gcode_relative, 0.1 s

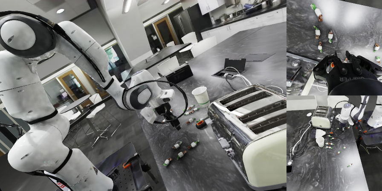R 460 70 72, 10 0 -99, -3 100 0, 42. Camera 309 -533 512, 13 94 -31, 84 -27 -47

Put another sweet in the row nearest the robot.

G91 G1 X-0.2 Y14.8 Z0.1 A0.0 B0.5 C0.7 S41.9
